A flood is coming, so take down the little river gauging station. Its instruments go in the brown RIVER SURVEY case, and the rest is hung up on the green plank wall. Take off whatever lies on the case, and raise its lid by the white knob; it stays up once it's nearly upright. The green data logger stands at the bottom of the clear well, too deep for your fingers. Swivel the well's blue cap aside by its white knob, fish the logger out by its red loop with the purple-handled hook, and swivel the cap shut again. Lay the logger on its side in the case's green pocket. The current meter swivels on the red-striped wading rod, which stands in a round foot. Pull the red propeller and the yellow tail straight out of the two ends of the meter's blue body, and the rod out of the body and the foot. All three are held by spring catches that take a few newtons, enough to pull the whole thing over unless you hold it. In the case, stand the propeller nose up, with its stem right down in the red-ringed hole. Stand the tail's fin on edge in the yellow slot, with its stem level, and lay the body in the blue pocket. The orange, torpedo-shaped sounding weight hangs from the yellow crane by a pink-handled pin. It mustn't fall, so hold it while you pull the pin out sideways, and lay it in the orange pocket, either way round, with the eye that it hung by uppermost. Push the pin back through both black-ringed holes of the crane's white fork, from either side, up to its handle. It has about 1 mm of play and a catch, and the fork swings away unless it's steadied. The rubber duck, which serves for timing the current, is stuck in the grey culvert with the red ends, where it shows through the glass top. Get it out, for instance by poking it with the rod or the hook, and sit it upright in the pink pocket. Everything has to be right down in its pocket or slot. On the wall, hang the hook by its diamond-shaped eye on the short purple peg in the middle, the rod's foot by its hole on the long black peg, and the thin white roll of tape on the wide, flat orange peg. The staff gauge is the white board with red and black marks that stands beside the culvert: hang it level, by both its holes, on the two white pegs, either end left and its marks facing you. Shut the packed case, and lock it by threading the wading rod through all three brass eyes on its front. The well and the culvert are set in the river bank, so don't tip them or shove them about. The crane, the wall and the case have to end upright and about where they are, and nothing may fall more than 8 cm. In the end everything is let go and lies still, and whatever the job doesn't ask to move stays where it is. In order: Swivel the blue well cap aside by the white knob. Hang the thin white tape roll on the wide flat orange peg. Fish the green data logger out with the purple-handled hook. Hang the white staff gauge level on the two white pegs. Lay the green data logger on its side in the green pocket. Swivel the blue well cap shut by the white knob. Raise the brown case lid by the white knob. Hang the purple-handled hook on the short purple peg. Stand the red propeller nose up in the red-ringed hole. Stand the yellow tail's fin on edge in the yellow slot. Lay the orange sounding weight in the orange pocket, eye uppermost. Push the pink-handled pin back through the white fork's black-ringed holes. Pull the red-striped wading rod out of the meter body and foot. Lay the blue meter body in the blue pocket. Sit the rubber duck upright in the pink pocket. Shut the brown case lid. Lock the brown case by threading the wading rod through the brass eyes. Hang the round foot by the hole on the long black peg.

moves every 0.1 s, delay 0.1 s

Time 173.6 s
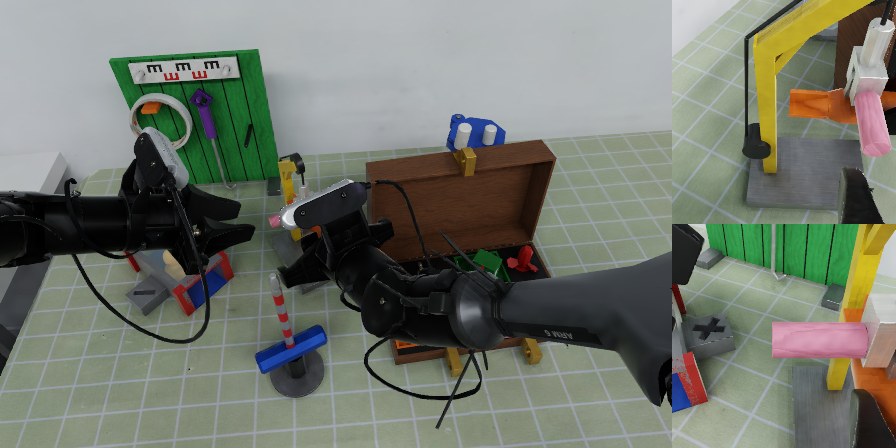C549 R488618355457544578588500548024 L467607351577549541548498412036

R501500500500500500476 L516510511
R501500500500500500476 L513508509
L511507508
L510506507
